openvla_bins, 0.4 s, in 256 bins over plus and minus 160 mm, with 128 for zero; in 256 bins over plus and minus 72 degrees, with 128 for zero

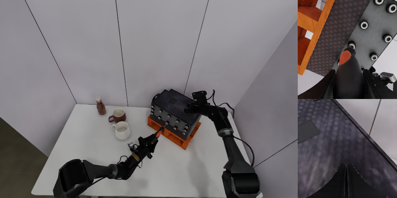R 231 36 842, -28 -11 95, 94 -22 25, 0. L 28 214 804, 66 -56 50, -35 -82 -45, 32. Camera 901, 3 -68 -74

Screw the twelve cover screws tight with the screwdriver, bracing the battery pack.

128 128 128 128 128 128 0 128 128 128 128 128 128 0
